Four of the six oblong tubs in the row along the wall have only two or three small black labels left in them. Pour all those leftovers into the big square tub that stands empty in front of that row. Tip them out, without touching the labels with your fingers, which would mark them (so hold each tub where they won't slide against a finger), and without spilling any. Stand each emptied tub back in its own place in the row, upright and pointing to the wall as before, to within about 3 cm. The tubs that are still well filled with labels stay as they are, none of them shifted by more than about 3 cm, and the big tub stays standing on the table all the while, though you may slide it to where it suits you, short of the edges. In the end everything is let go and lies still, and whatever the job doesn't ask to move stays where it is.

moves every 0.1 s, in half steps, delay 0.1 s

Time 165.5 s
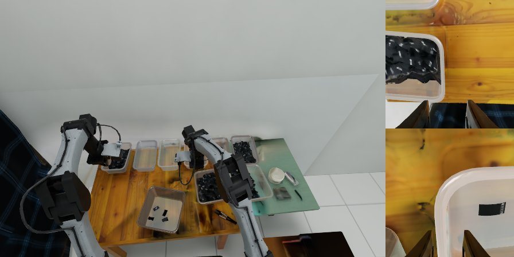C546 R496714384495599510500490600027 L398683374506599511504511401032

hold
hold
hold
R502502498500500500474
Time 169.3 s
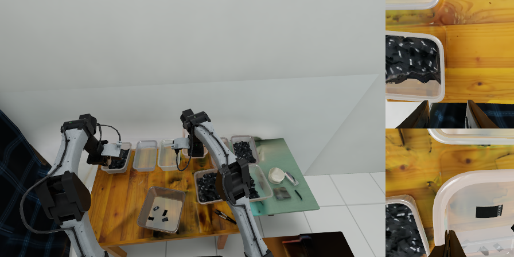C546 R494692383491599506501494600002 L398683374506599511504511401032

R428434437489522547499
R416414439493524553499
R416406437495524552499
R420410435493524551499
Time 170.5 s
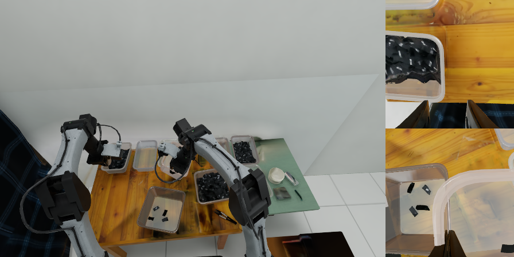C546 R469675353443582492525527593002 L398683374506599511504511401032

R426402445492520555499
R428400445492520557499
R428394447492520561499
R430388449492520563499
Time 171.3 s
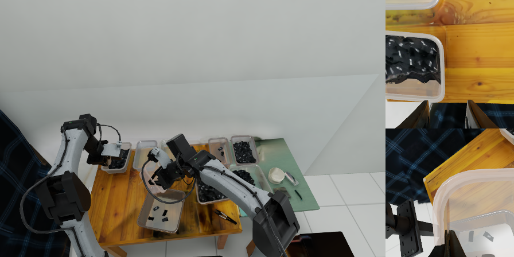C546 R452660335415553497529552581002 L398683374506599511504511401032

R466380446493516573499
R475380450493516575499
R485380455495516575499
R495380460495518576499
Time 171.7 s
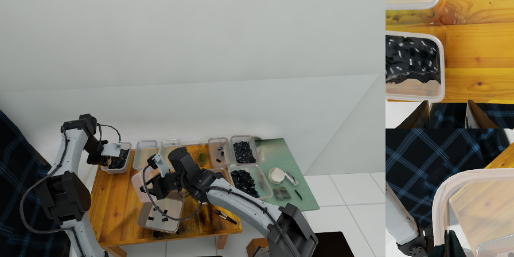C546 R448655326405532499521566572002 L398683374506599511504511401032

R506382470495522576499
R516384473495524576499
R529386478495524578499
R539386479495524580499
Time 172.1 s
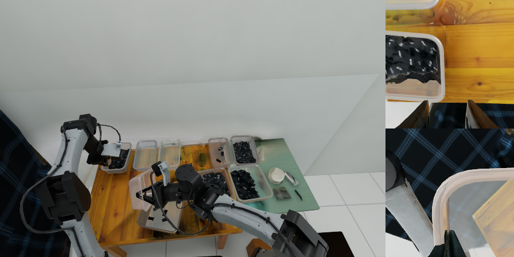C546 R448652321401510505511576564002 L398683374506599511504511401032

R551396483495522580499
R559402482493522579499
R559424484493520569499
R555444486494518559499
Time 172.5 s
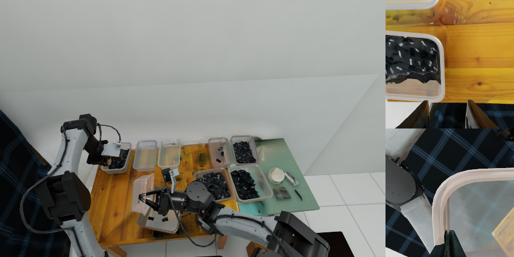C546 R451651319401492514501582557002 L398683374506599511504511401032

R549458489495514548499
R540462493497512538499
R536466494498510532499
R534466494500510530499
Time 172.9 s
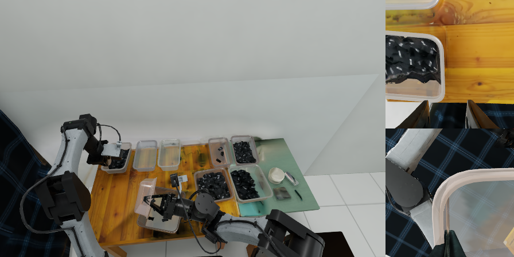C546 R455652319404480520493585552002 L398683374506599511504511401032

R534474494500510526499
R530480494498508524499
R530476492500508524499
R530476492500508524499
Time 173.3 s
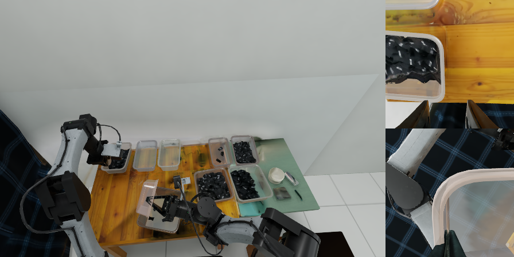C546 R456655319405478523492586550002 L398683374506599511504511401032

R530476492499508522499
R530472492501506522499
R528468492501506522499
R526466492503506520499
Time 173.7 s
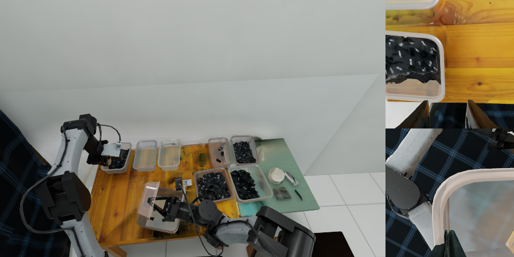C546 R457657319406478524492587548002 L398683374506599511504511401032

R524464492503506520499
R523464490505506518499
R523464490505504518499
R523466490505504518499
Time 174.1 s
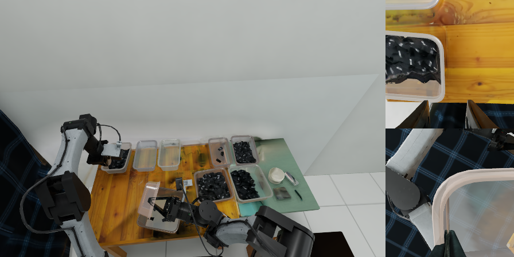C546 R457657319406477525492588548002 L398683374506599511504511401032

R522464493505504518499
R518462493505504518499
R514464493507502514499
R510472495505500510499
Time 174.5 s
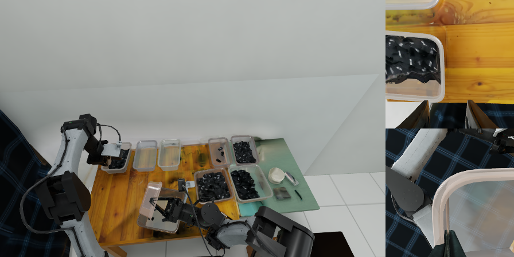C546 R459656319407474527489587548002 L398683374506599511504511401032

R506480498504500506499
R504492498
R500500500
hold
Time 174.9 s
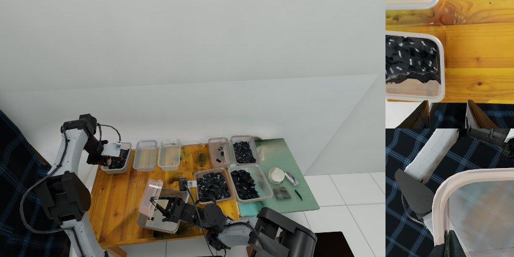C546 R460652318409469526485585550002 L398683374506599511504511401032

R498504502
R498506502
R498506502
R498506500
R498506500
R498504500
R498504502
R498504500
R498506500
R498504500
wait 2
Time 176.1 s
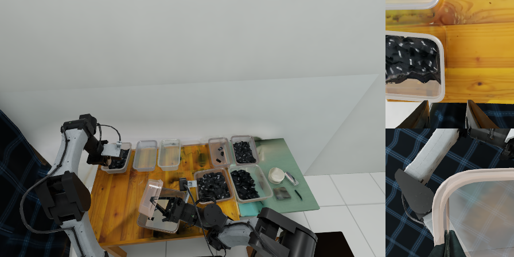C546 R460652318409469526486586550002 L398683374506599511504511401032

hold
hold
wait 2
R486510495503494488499
R473522492506490474499
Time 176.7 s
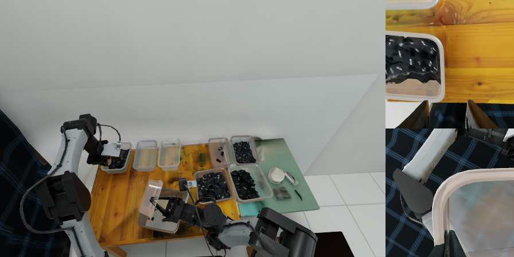C546 R460653318408470526487586549002 L398683374506599511504511401032

R463530486509484461499
R457530483513478457499
R459534481515474453499
R465544480515474449499
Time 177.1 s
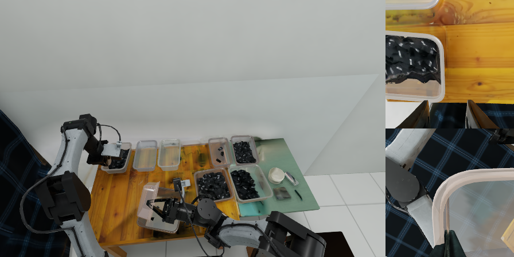C546 R455657316403487518499585553002 L398683374506599511504511401032

R473546482515472447499
R481540481517470449499
R489526485519470451499
R495516488521468455499
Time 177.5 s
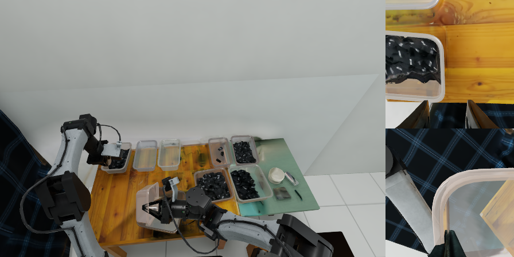C546 R451662315401511507513579559002 L398683374506599511504511401032

R502510494523468456499
R508508497523468458499
R516516501523468456499
R520524503521468455499
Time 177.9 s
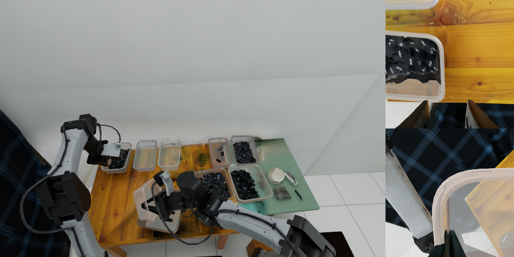C546 R451660316404527499519569570002 L398683374506599511504511401032

R527536510519466453499
R531548514517466451499
R539554519517466449499
R546552523517466449499
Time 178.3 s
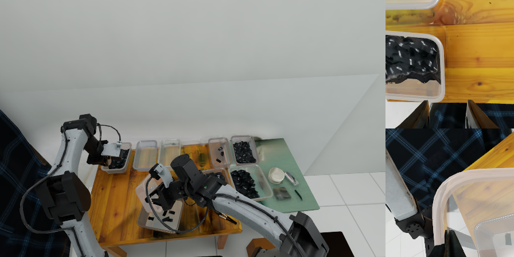C546 R455661321412546494523554581002 L398683374506599511504511401032

R548548535517468451499
R551546545517470451499
R556548554517472453499
R558550560517474453499
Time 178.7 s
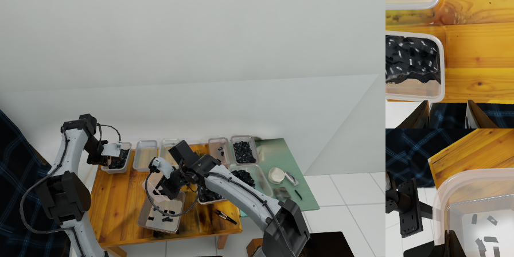C546 R461664331426566491522537590002 L398683374506599511504511401032

R560554560515478455499
R560554560513478455499
R562554560511480455499
R562552562509480457499
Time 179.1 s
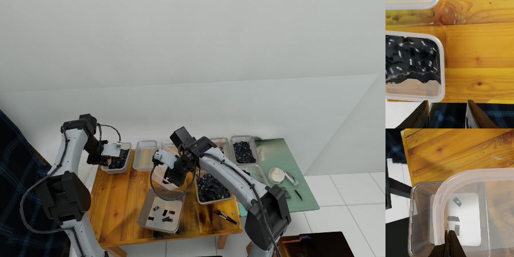C546 R467668342438578493519524595002 L398683374506599511504511401032

R564554560507482457499
R564554558507482457499
R566554558505484458499
R566554558505484458499
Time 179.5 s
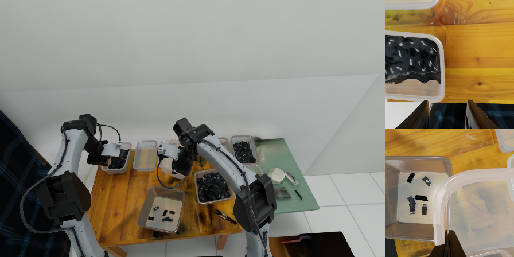C546 R474672354452588497515511598002 L398683374506599511504511401032

R568552560505484456499
R570554557505484456499
R570554557505484456499
R572554557503484454499
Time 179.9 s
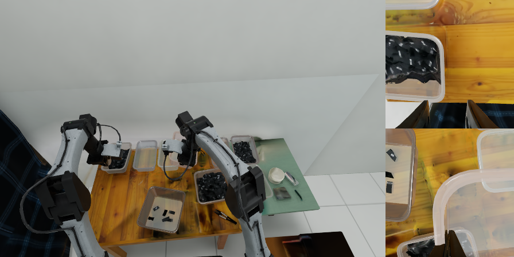C546 R483677367469595504509498600002 L398683374506599511504511401032

R568554562505486456499
R564556564505486458499
R552554563508488465499
R537550570510492473499
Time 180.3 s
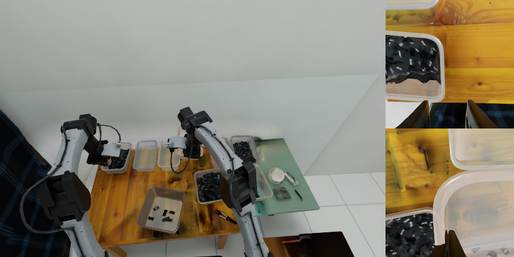C546 R489680378482598511502489599002 L398683374506599511504511401032

R519546575515496485499
R503542582518500495499
R504566558510502497499
R505586538504504496499
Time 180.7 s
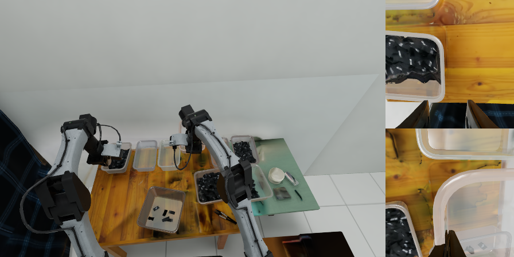C546 R491684387486597519499480598002 L398683374506599511504511401032

R511608509493504492499
R514600503493504492499
R510554505
R510540503502504498499
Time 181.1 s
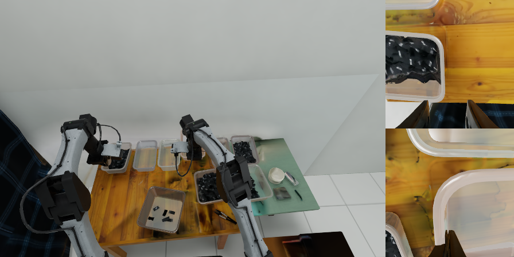C546 R493701387490599513498486599002 L398683374506599511504511401032

R512536499500502498499
R517542491496502496499
R514524495
R512518495498504498499
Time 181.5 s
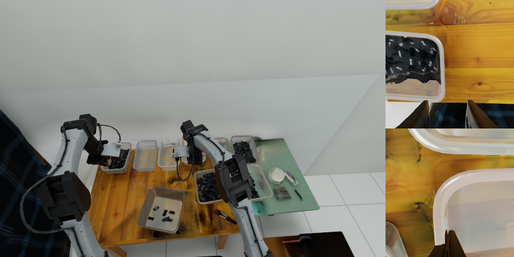C546 R493708386491599512498488599002 L398683374506599511504511401032

R512518495
R513520491498502496499
R513518489496502496499
R512510493
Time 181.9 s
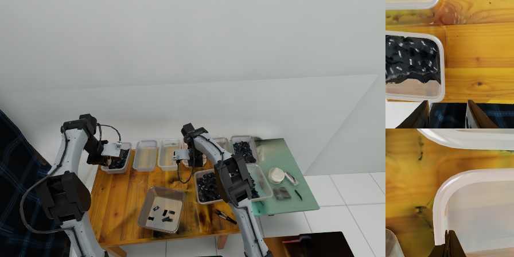C546 R494712385492599511498489599002 L398683374506599511504511401032

R512510493
R513516491496502496499
R513512491496502496499
R512506493
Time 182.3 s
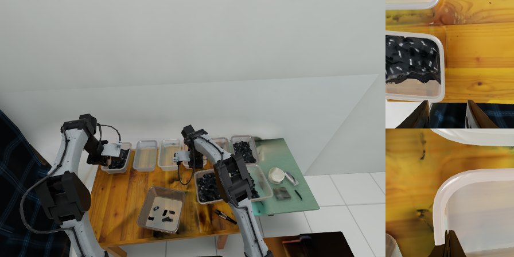C546 R494714385492599510498490599002 L398683374506599511504511401032

R512506493
R512506493
R512506493
R512506493
R512504493
R510504493
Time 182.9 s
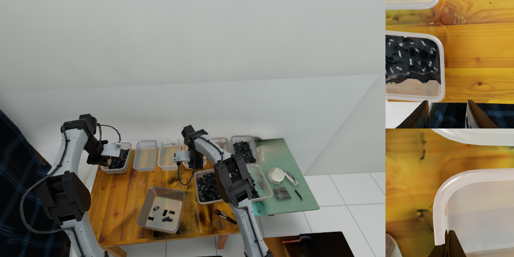C546 R494714385492599511498489599002 L398683374506599511504511401032

R510504495
R510504497
R508504495
R508504495
R506504496
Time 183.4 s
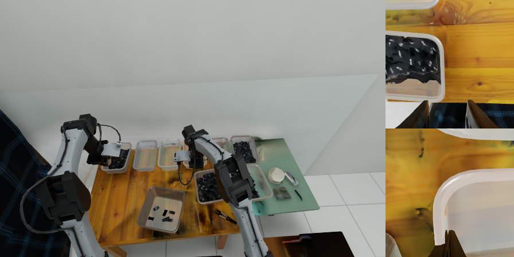C546 R495714385492599511498489599002 L398683374506599511504511401032

R504504494
R504504494
R502504494
R502504494
R502504494
R502502494
R500502494
R500502494
R500502494
R500502496
R500502496
R500502496
R500502496
R500502496498500500524
R500500496498500500524
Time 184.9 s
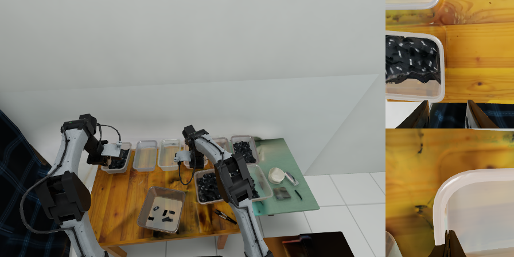C546 R496714384493599510499490599008 L398683374506599511504511401032

R500488494498500498517
R498474500500500500500
R502454494498500498500
R501436492496500498500
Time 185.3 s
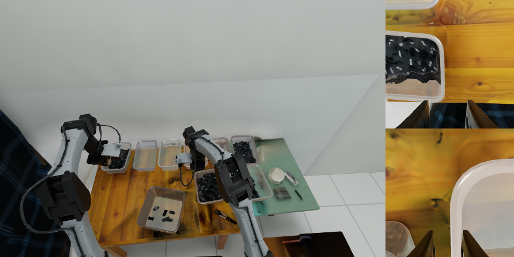C546 R497714381496600504498496600025 L398683374506599511504511401032

R500416498500498500500
R500408502502494500500
R505408518510490501500
R510412533518488505500
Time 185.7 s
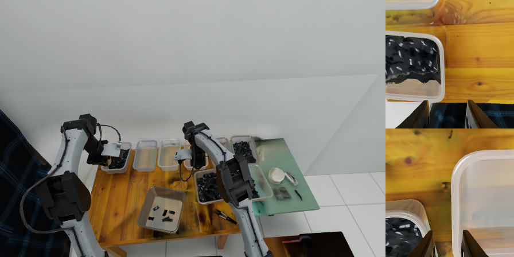C546 R498704380497600502498498600025 L398683374506599511504511401032

R531430538520488505500
R549438539522488503500
R563440538524488502495
R570444533524488502495
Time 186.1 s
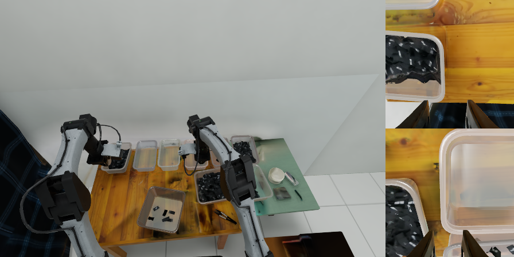C546 R504698383497600504495496600024 L398683374506599511504511401032

R570460527522490503500
R566478528520492501500
R556492524518492501500
R544496525518494501500
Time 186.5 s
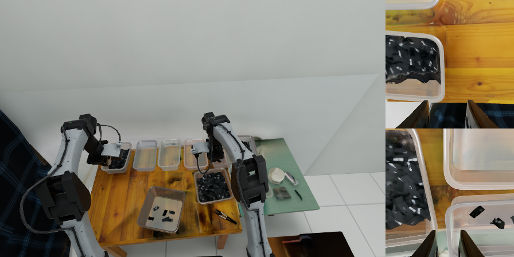C546 R518696381498600504495496600021 L398683374506599511504511401032

R532492526520494501500
R514482531522494503500
R510480533522494503500
R508480534522494503500
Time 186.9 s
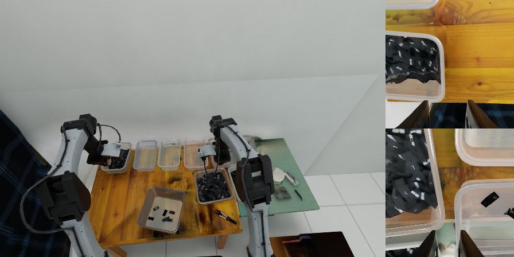C546 R525699380500600503494497600021 L398683374506599511504511401032

R512484529520496503500
R512484527518496503500
R510482529518496503500
R508482530520496503500
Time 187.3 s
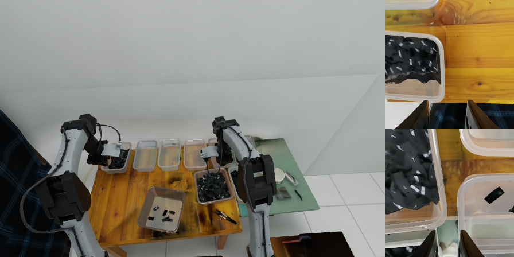C546 R528701379500600502494498600021 L398683374506599511504511401032

R508482528520496503500
R506482528520496503500
R500476534520496503500
R496474534520496503500
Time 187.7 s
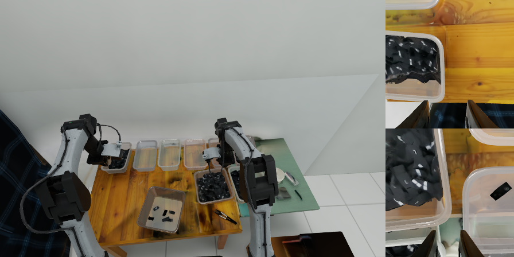C546 R530702378500600501495499600021 L398683374506599511504511401032

R494474534520496503500
R494474534520496503500
R494474534520496503500
R494474530518496501500
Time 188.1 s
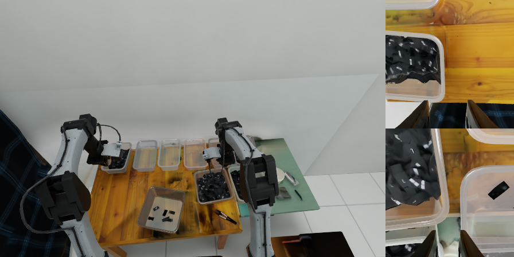C546 R529701380500600504494496600021 L398683374506599511504511401032

R495480522514498501500
R497488516508498501500
R497494510
R496498504
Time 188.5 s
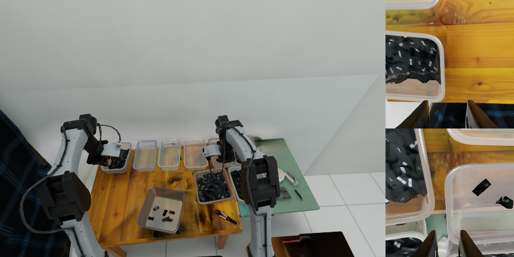C546 R529699382499600509493491599021 L398683374506599511504511401032

R498498504
R498498504
hold
hold
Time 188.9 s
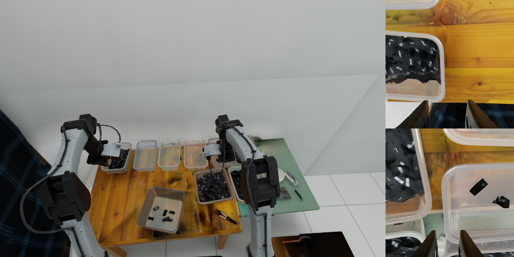C546 R529698383499599510492490599021 L398683374506599511504511401032

R500504496
R500506496
R500506496
R500506496
R500506496
R500506496
R500504496
R502504496
R502504496
R502504496
R500504496
R509518507502500500500
R517530519504498500500
R515550521
R513562517
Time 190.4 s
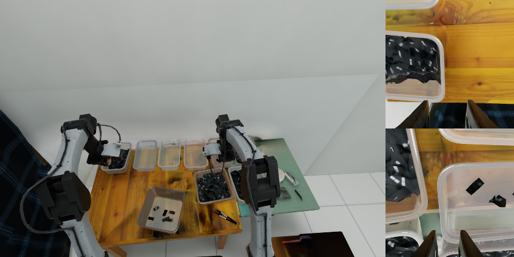C546 R530699384499599512492488599021 L398683374506599511504511401032

R507568514
R501556510
R501552508
R502550504
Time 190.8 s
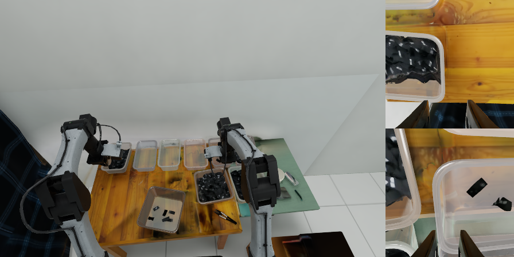C546 R531704385499599513492487599021 L398683374506599511504511401032

R502552500496500498500
R504550500
R502548500
R502550496494500498500
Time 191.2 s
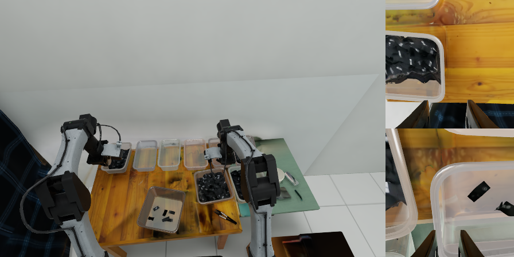C546 R531707385499599513492487599021 L398683374506599511504511401032

R504552496492500499500
R504546496492500499500
R504542496494500500500
R502534496
